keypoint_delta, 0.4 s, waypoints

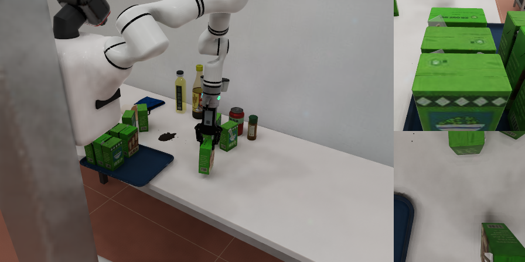R 36 659 1037, -5 99 -15, 95 0 -30, 33. L -365 773 1180, 63 69 -35, -49 0 -87, 0. Camera 788, 0 51 86, 100 0 0

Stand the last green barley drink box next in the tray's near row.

R342501508526500497461500511 L500500500
